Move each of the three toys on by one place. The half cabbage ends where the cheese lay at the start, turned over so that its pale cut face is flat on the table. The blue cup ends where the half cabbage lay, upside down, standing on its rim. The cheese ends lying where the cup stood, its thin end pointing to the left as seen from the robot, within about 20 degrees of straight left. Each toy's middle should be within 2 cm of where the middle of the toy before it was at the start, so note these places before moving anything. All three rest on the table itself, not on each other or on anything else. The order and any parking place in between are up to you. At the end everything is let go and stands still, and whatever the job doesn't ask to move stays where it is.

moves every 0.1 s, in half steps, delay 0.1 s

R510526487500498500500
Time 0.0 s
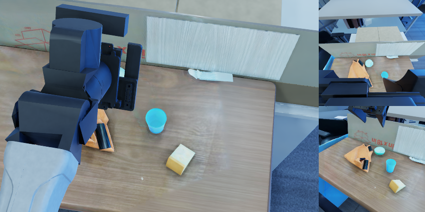C566 R479653323512568572598501482074

R519550476500494500500
R526582457496490500500
R514586458488488501500
R514590464492482503500
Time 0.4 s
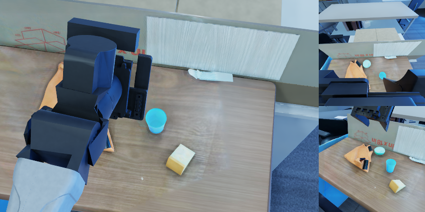C566 R483658321514565574598501481074

R518590473498480504500
R524600467499476506500
R509588469498476505500
R506586472499474506500
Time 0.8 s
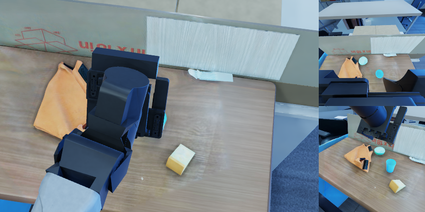C566 R490669317510564577599502485074

R511586476504472506500
R519596471505472509500
R506588472500474509500
R502590475500472509500
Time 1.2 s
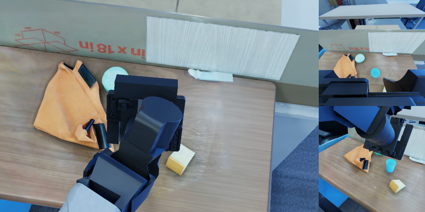C566 R497679314502559581600504494074

R506584481506474507500
R509582480506476507500
R499578478502476510500
R494566480503478508500
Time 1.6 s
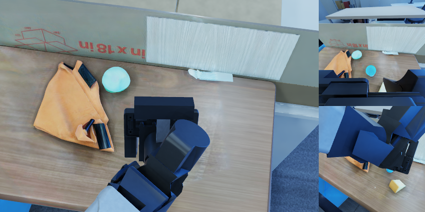C566 R502687314496554584600505501074

R490554483501482507500
R488538488505480502500
R491526496512478499500
R495518498515476496500
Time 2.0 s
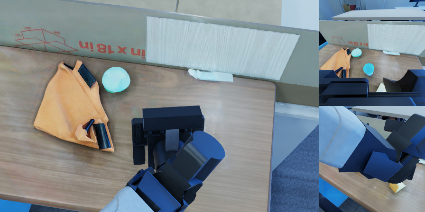C566 R504689314491550586600503509074

R493518497515474496500
R487522494509478500500
R483524495504484502500
R483522495500490504500
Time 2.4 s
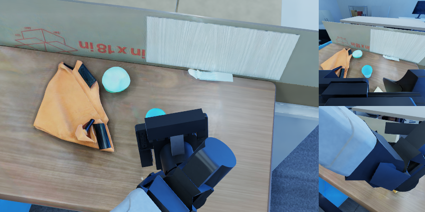C566 R506689315484542589598497519074

R485522493498494504500
R488524492498496505500
R489524491498496505500
R489524491496498505500
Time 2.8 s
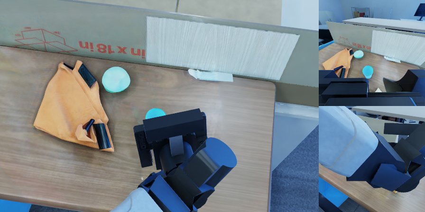C566 R505689315482541589598497521074

R491520491
R494512495
R497506497
R498504499
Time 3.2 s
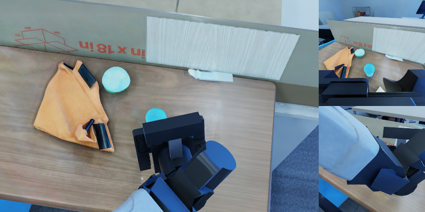C566 R504691314481542589598499521074

hold
R489522519499492502500
R480542539499486502500
R477542536498486504500
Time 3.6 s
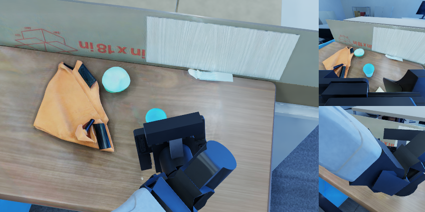C566 R505693315480542589597498523074

R472532538498484504500
R479522543499484502500
R480514544500484500500
R490498542503488497500
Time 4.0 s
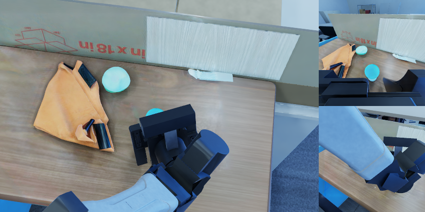C566 R500702320471544585595503531074

R505478537508492492500
R509476530508494492500
R509478524507496494500
R508480521506496496500
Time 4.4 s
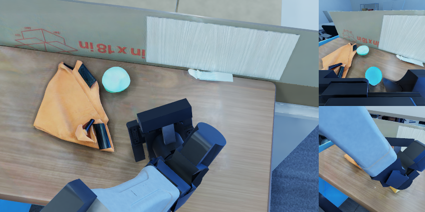C566 R499703322469544584594503534074

R506480520506498496495
R508478521507498494495
R506482516504498495490
R504488511503500497490
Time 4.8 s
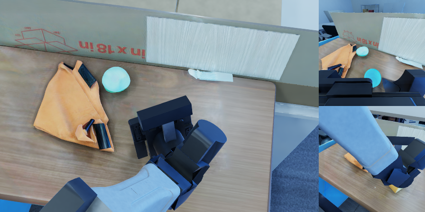C566 R499702324468543584594501535066

R502494505503500499490
R499498502500500500490
R498500499499500502490
R498500499499500502490
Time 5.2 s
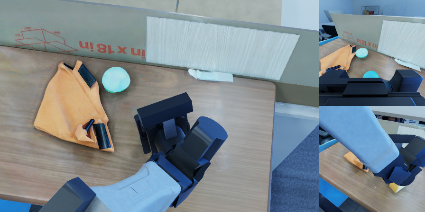C566 R500700325468542585594499535047

R500500500499500502490
R500500500499500502490
R500500500500500500495
R500500500500500500490
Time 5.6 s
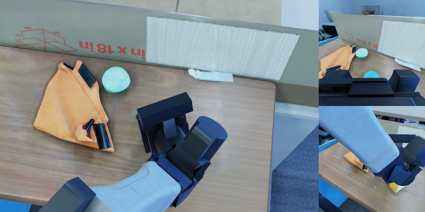C566 R500700325468542585594499535040

R500500500500500500495
R500500500500500500495
R500464500500500500495
R498426499500500500505
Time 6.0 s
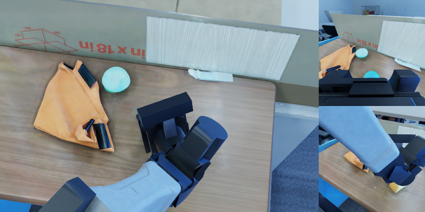C566 R499700325468543584594500535039

R504428502
R510442511511500490500
R506474505507500494500
R499492497
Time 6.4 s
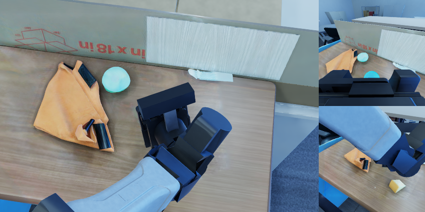C566 R500692325468543585594500535039

R499494497
R501494498
R499494497
R499494497
R499496497
hold
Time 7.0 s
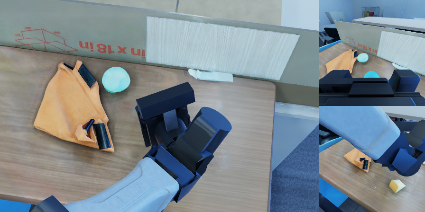C566 R500691326468542585593499536039

R499504497
R499504497
R499504497
R499504497
R518492513490496489500
R537480530480492476500
R558478537478488462500
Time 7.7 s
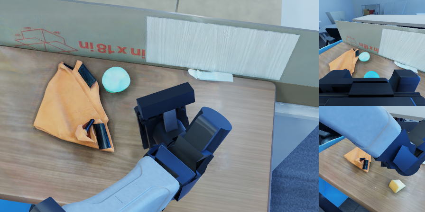C566 R499691324466546582593504536040

R566494534475484452500
R560520513468486455500
R557532505465484456500
R559528504463484455500
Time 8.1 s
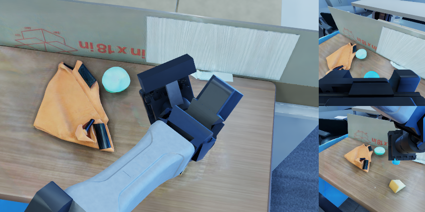C566 R504689326468564570590498543040

R561524505464484453500
R561524505463484455500
R560526503462484457500
R561526501460484458500
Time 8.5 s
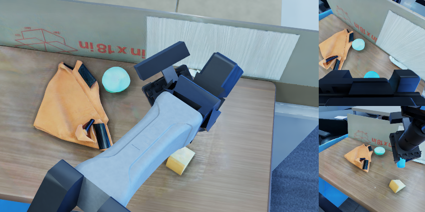C566 R511691325476583551585493552040

R562526499460482458500
R562524499460482458500
R561522496460482458500
R559522496457482459500
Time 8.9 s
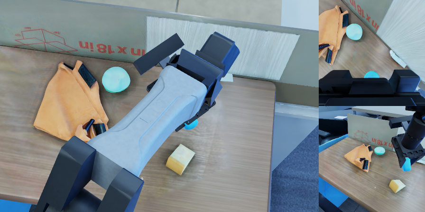C566 R517693324487594530579491561040

R559520496457482459500
R559520496456482461500
R560518494456482461500
R560516494456482461500
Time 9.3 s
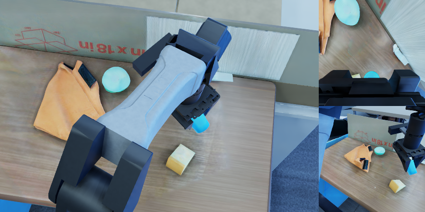C566 R522695322498599511573494568040

R557516495456482461500
R545518483454482462500
R536520474452482465500
R526516481463486475500
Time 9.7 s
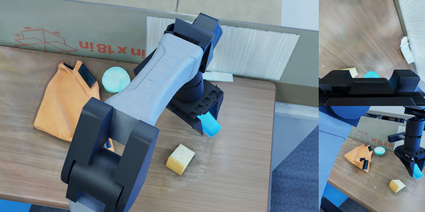C566 R527697320514598490567498574040

R522522490477490483500
R519524497488494488500
R514530498491494491500
R510534493491496496500
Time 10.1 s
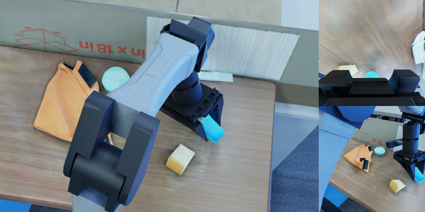C566 R529698318522596481565500576040

R506532496490496498500
R509526504495496498500
R511524509497496497500
R508522506495496496500
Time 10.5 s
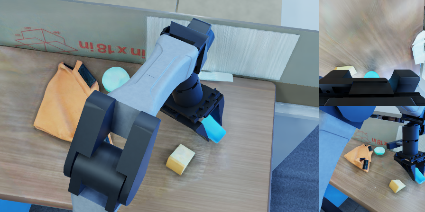C566 R530699318524595482564499576040

R506522501495496498500
R505522498492496499500
R503522497492496499500
R503522497492496499500
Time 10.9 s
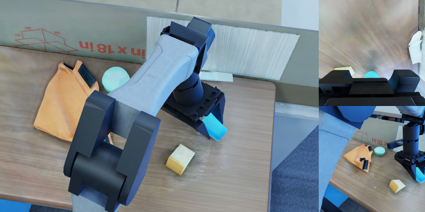C566 R531699319525595483564497576040

R503522497492496499500
R502526496491496500500
R500524496493498501500
R500516500497498501527
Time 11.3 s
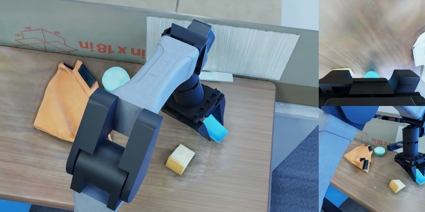C566 R531702318525595480564500577040

R500506500500498500527
R500504500500498500517
hold
hold
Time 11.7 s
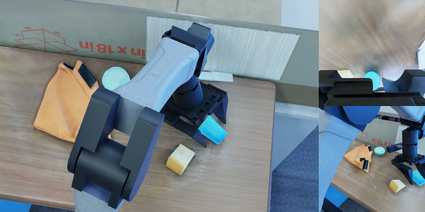C566 R531703318525595480563500578067

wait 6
R509450510511508496500
R515402520520514494500
R510384511524528495500
R504384502529540498500
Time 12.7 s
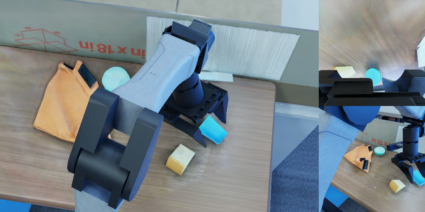C566 R531698318524595479564501577067

R485424480528548501500
R474462469527554503500
R467480466526556505500
R463488466527558508500
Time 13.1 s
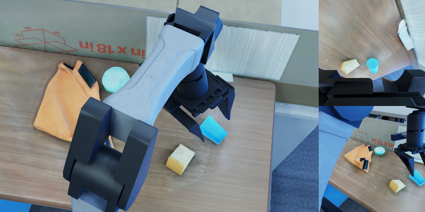C566 R529690315521596482577495564067

R465484471531558505500
R466480474531558503500
R467476476531558503500
R467480476531560505500
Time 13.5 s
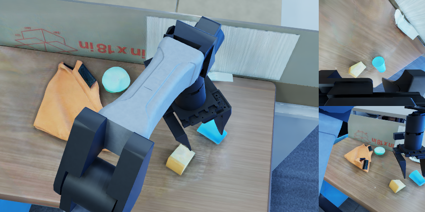C566 R523691309515598489592491539067

R465482476531560505500
R465482476531558505500
R464482477531558505504
R466482478531558505500
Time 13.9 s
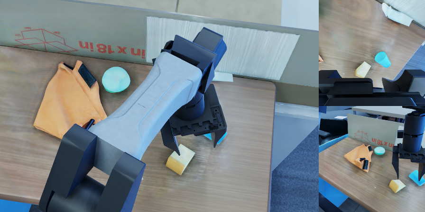C566 R519691305513599496598488517067

R466484478528558506500
R464486477528558506500
R466488478528558506500
R465488480528556506500
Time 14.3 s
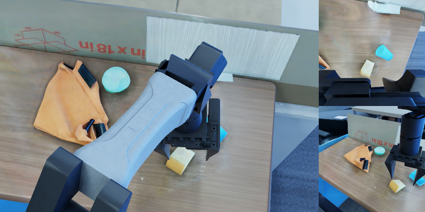C566 R515691301512599504599488490071

R475486487522544505500
R478488490521538507500
R483492495520536504500
R482494492520536504500
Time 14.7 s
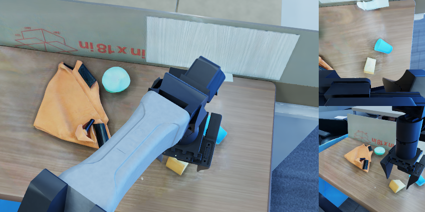C566 R511692298512599511595492469071

R485490495518530504500
R491486505518530504500
R496484514521532503500
R500484520523534503500
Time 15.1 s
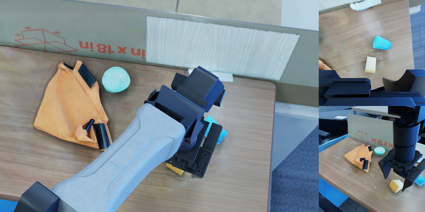C566 R509693297513598514591494458071

R496486514518528504500
R496486509514520504500
R496484505510514502500
R498484504510510502500
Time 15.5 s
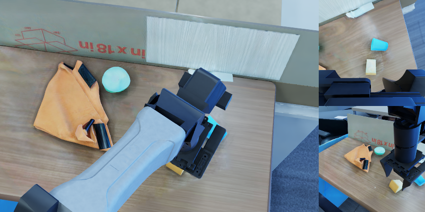C566 R509693299515597518586497449071

R498484504510508502500
R498484504508508501500
R498486504506506501500
R498492504
